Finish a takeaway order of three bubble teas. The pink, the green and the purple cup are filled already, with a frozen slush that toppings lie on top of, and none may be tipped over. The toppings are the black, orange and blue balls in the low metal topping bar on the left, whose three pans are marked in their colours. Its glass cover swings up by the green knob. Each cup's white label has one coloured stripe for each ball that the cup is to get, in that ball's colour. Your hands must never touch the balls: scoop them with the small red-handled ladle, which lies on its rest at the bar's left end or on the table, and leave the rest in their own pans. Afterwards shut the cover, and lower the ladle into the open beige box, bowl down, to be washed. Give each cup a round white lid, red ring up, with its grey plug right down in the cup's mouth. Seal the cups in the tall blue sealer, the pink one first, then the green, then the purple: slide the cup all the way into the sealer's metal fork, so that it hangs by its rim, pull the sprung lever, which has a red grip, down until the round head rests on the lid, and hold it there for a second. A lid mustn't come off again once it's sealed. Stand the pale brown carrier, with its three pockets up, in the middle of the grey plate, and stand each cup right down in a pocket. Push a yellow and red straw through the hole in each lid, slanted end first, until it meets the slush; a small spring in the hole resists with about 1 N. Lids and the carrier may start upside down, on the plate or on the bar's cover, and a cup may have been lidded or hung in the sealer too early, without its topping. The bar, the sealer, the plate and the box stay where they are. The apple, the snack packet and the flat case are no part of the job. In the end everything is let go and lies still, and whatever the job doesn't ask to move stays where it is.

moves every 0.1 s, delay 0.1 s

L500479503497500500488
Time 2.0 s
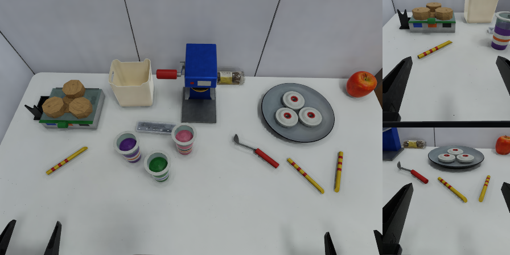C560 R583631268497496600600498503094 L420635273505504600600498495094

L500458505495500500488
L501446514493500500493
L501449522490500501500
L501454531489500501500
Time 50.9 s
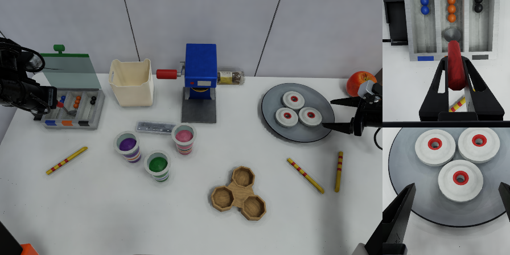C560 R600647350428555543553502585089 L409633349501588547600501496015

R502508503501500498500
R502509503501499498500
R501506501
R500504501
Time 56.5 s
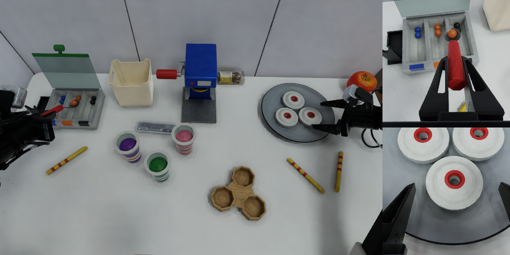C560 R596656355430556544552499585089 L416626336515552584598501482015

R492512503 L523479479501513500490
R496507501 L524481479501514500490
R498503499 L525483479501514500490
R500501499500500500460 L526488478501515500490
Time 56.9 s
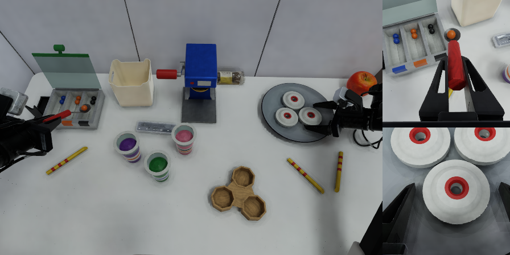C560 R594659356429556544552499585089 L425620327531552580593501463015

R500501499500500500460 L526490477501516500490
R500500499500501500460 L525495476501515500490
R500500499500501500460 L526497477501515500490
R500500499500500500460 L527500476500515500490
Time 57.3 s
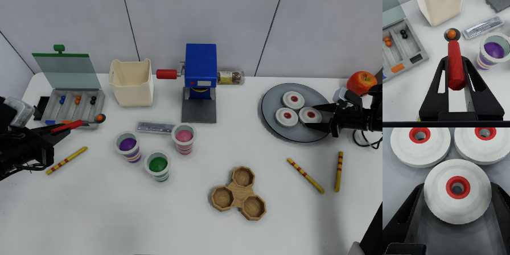C560 R594659356430556544552499585069 L435617318547551572583502444015

R500501500499500500460 L527502475499515500490
L516502484500509500490
L514502486500508500490
L516502485500510500490
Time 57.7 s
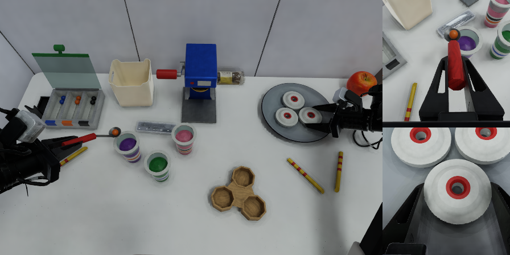C560 R594659355430556544553499585069 L442618312557551564574502432015

L514502487499508499490
R500494500 L507502494499504500490
R500489500 L503501498
R500486501 L502501499
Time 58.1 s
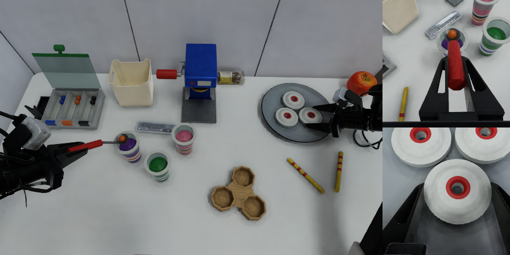C560 R594659355430557543553501585069 L445618308562551560569502427015

R500487501
R500487501
R500487501
R500486501
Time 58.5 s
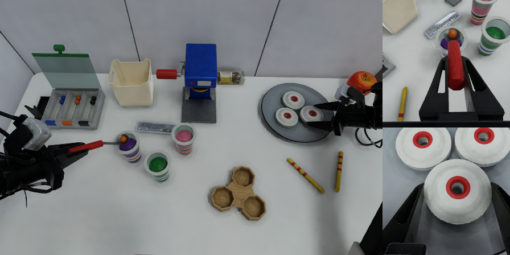C560 R594656355430557543553501585069 L446618308562551560568502427015

R500487501
R500489501
R500492501
R500494500
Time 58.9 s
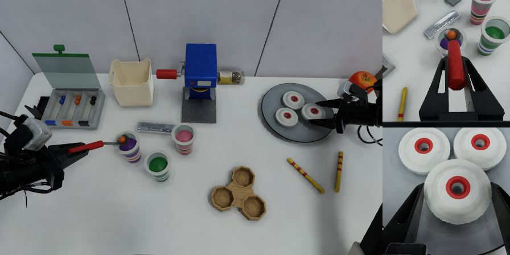C560 R594654355430557543553501585069 L446618308562551559568502427015

R499495500
R499495500
R500496500
R500498500
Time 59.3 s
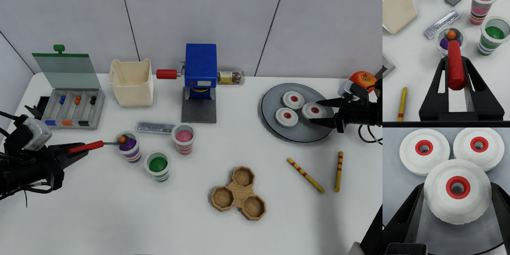C560 R594653355430557543553500585069 L446618308562551559568502427015

hold
hold
L502506503496496495490
L505513506492493491490
L504515505490492490490
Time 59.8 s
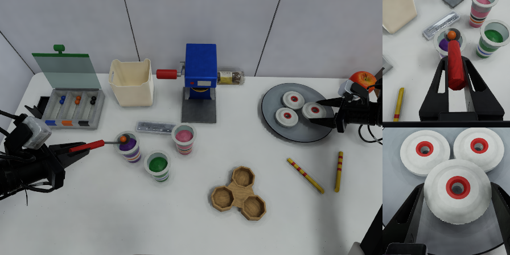C560 R594652355430556544553500585069 L447620309563550560572494430015

L502513504488492490490
L498508503489491490490
L496507503489491490490
L496506502489491490490
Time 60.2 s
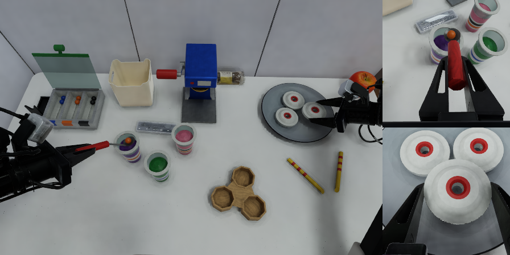C560 R594652355430556544553500585069 L447623310563550559577472442015

L496505502488490489490
L497504502488490489490
L497503502489491490490
L497503502489491490490
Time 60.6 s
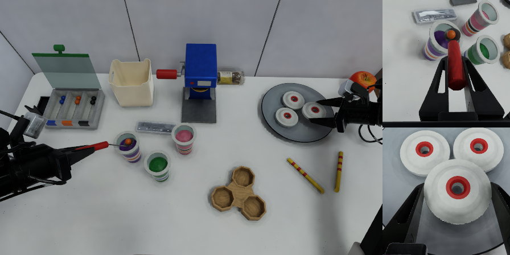C560 R594652355430556544553500585069 L446624311563551559578452459015

L496504502489491489490
L497504501490491490490
L496504501490492491490
L498502501495496495490
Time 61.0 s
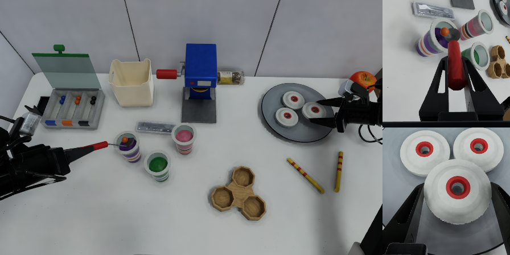C560 R594652355430556544553500585069 L445625311563550559573436476015

L498502501498498499490
L499502500
hold
L500486500502501502490
L501470500504503504490
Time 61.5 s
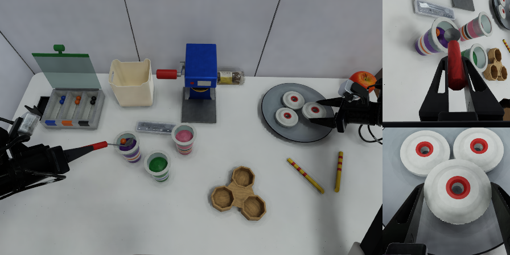C560 R594652355430556544553500585069 L445624311563552558573435478015

L501474501505503503490
L501487501503501501490
hold
hold
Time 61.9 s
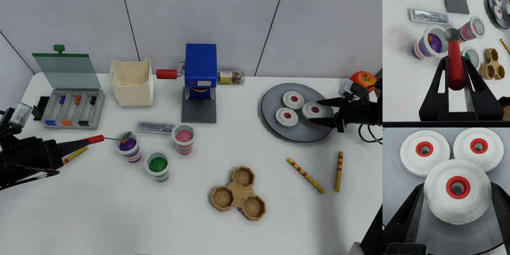C560 R594652355430556544553500585069 L445617311563550559574439473015

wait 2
R488497496 L489500508500499504490
R476494493 L478500516499498507490
R465490490 L471501523498496507490
R463490489 L470503525497495507490
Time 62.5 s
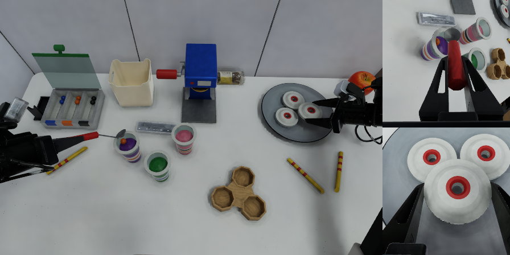C560 R589651354430556544553501585069 L441616314559554560578444473015

R464491489 L470505524497495508490
R464492489 L470504524497496508490
R464491489 L470505524497496509490
R464491488 L469507525497496509490
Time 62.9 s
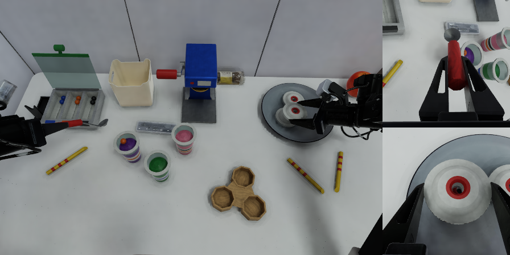C560 R573647351430556544553501585069 L429617324547563562587455479015

R465491489 L470508524496496510490
R465492489 L470509524496495511490
R464492489 L471510524497496511490
R464491489 L471511523497496511490
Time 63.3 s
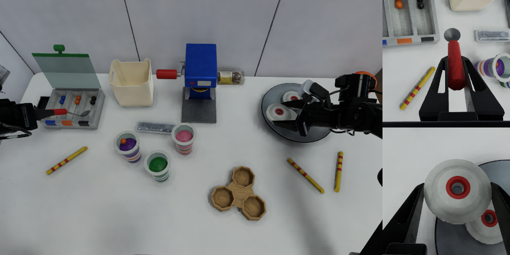C560 R560644347430556544553501585069 L417619333533571563594470484015

R464490489 L471511523496495511490
R465490489 L471511523496495511490
R465491489502499500490 L471511523497496512490
R465491489 L471512522497496512490
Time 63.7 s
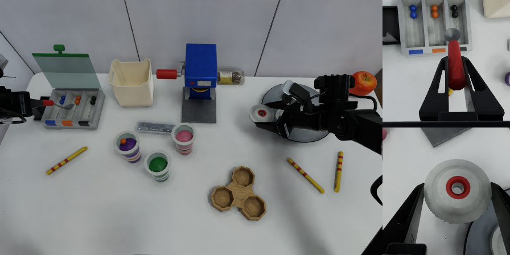C560 R546640344430556544553500585069 L406621342516577562599486491015

R464491488 L474514522495496511490
R464491488 L476516523494496510490
R464490489 L485524520490498506490
R465490489 L493532517485500503490
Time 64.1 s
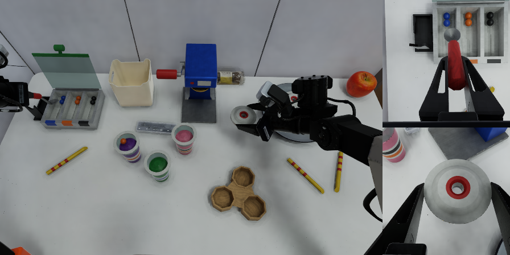C560 R533637341430556544553500585069 L397625350501582557600500498015

R465490489 L498531511488501501490
R464488490 L499527508494500499490
R464488491 L499516502
R464488491 L500506500
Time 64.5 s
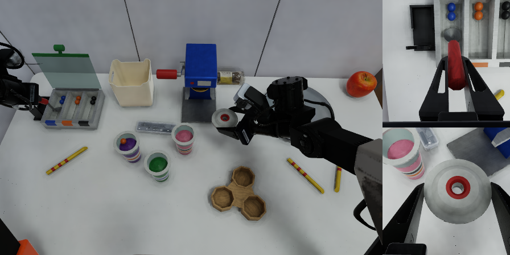C560 R519634337430556544553501585069 L397635352501588548600500497015

R464490490
R464492490
R463496490
R463499490501499501490
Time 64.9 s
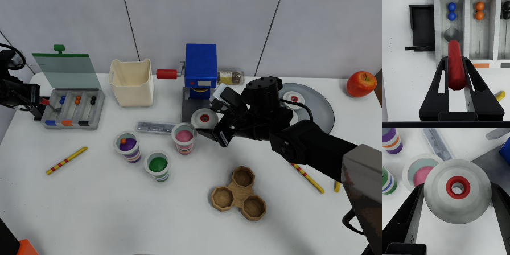C560 R506630334430555545553500585069 L396635352501588548600501497015

R463501490
R464501490
R463502490
R463503490
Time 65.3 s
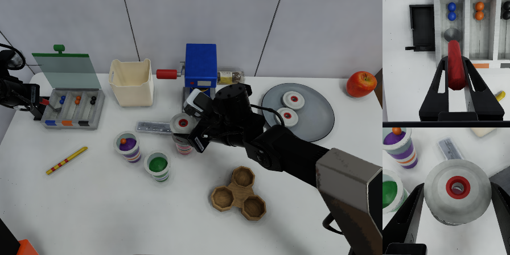C560 R492631330429555544553500585069 L396635352501588548600501497015

R463504490
R464504490
R477502494
R480502494501499500490
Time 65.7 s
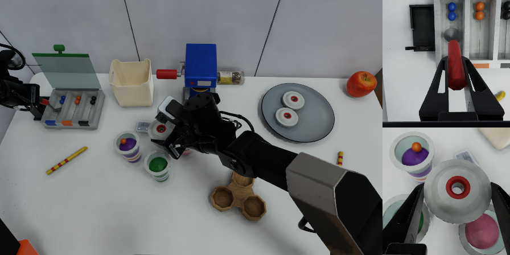C560 R479633327428555543552500586069 L396635352501588548600501497015

R481502496
R479501494
R484501495
R488502497
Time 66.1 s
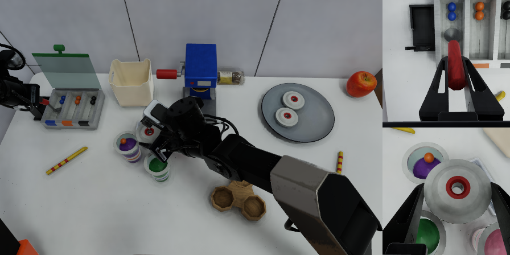C560 R473633325428554544552499585069 L396635352501588548600501497015

R490501498
R490500497
R490500497501500501490
R491501498
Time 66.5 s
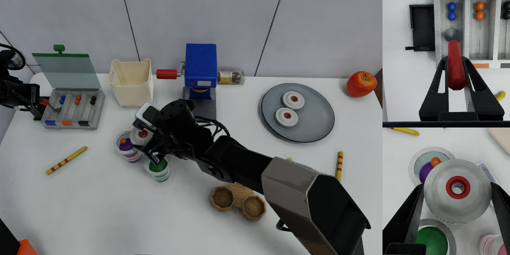C560 R470634325428554544552499585069 L396635352501588548600501497015

R491501498
R491500498
R494499498
R497499499
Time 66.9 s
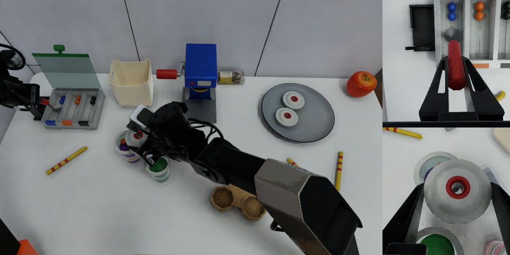C560 R467634324428554544552499585069 L397635352501588548600501497015

hold
hold
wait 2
R497500500
R494500499
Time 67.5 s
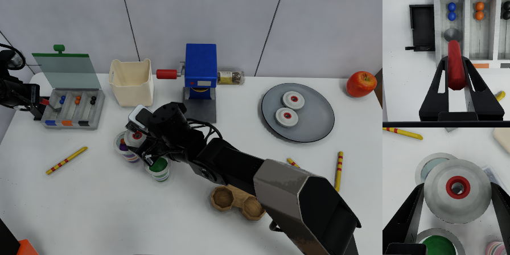C560 R467634324428554545552499585069 L397635352501588548600501497015

R493500499
R493501499
R493500500
R494500500
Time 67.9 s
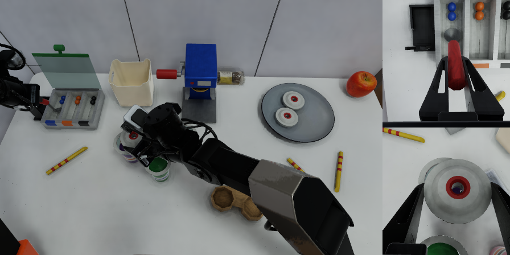C560 R464634324428554545552499585069 L397635352501588548600501497015

R493500499
R493500499
R494500499
R494501499
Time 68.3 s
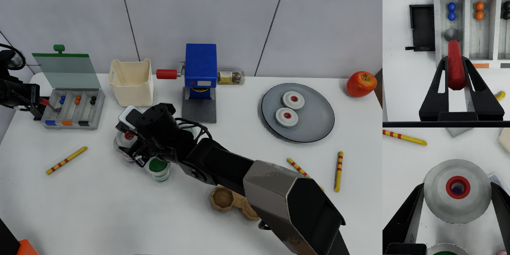C560 R462634324428554544552499585069 L397635352501588548600501497015

R493500500
R493501499
R495503499
R496505500
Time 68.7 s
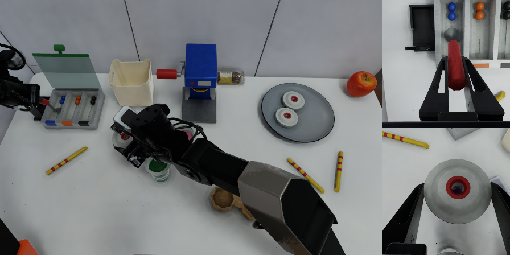C560 R459635323428554544552499585069 L397635352501588548600501497015

R497506500
R498507500
R500507500
R501508500
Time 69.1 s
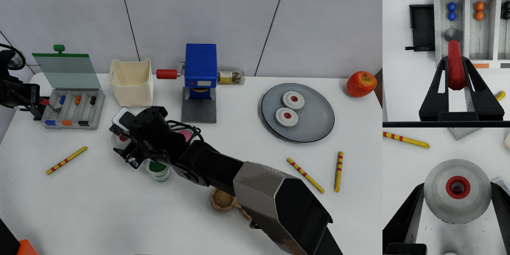C560 R458637324428553545552499585069 L397635352501588548600501497015

R501508500
R501508500
R501508500
R501508500
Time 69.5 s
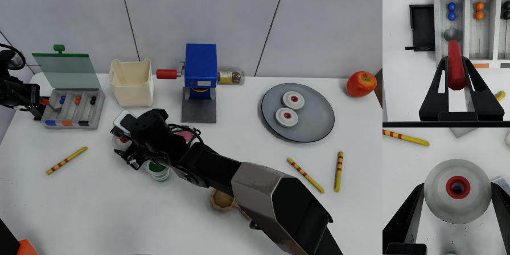C560 R458639324428553545552499585069 L397635352501588548600501497015

R501506500
R501504500
R501504499
R501504499
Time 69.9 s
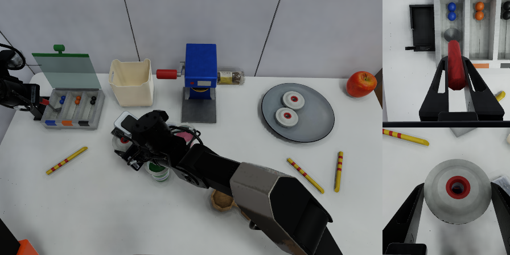C560 R458639324428552545552499585069 L397635352501588548600501497015

R501504500
R501504500
R501503500
R501503500
R501503500
R501502500
R500500500
hold
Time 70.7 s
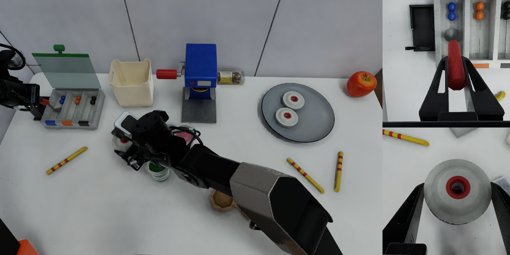C560 R458639324428552545552499585069 L397635352501588548600501497015

hold
hold
hold
R500500500500500501519 L500501504
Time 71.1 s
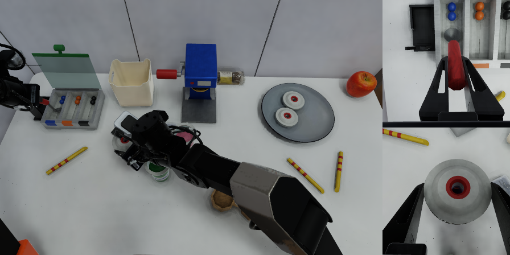C560 R458639324428553545552499585069 L397635352501588548600501497015

R500500500500500501519 L499502508
R500500500500500500515 L499502510
R499497500 L499503510
R506483498 L500502509
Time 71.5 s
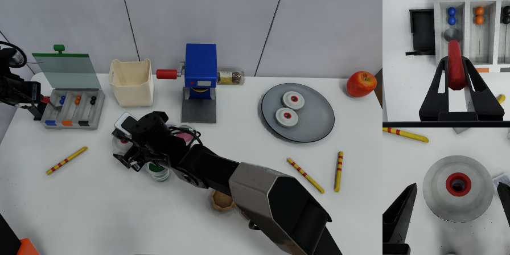C560 R459641324428554544552499585086 L397635355501588548600501497015

R512469496 L500502509
R512468496 L499502507
R518477503501506503500 L499502507
R528493509499512501500 L499502508
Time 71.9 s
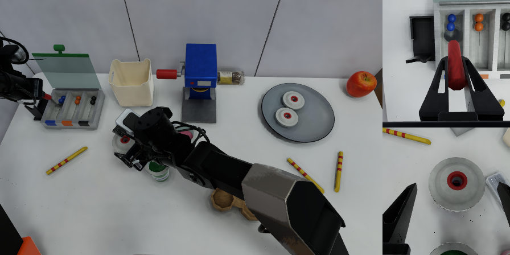C560 R462631322428552546554500584086 L397635358501588548600500497015

R537503511498515499500 L498504500506500500490
R538503511498515499500 L497506491513500501490
R538500511498516500500 L498506479516500500490
R538497511498516500500 L499504475517500500490
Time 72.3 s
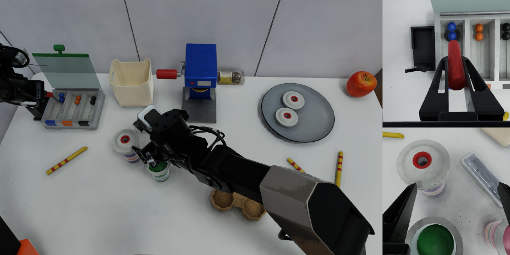C560 R477634326441556559571502570086 L396637358502579562600501496015

R538499510498516500500 L499504475517499501490
R538500511498516500500 L499504476518499501490
R538500510497516500500 L499499478518500500490
R538500511497516500500 L498496479518499500490
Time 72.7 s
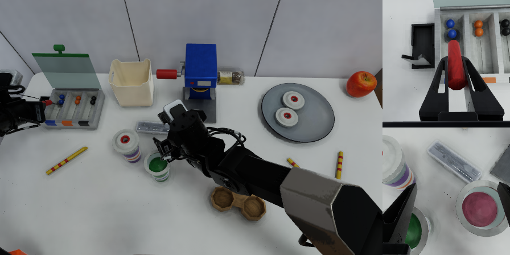C560 R491635330455558568585504552086 L397640350502562578600501496015

R535499510498515500500 L498479486513499500490
R533500509498514499500 L499466492507500500490
R525500506499510499500 L498462498506500501490
R527500507499511500500 L497474500505499501490
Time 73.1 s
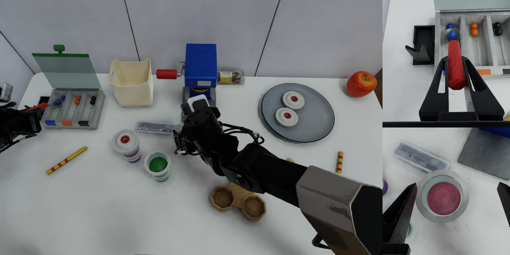C560 R503635333469560574594505535086 L396632347502553585600501496015

R534500509498514500500 L498489500
R539501510498516500500 L498496500
R539501511498516500500 L498497500
R538503510497516499500 L498498500
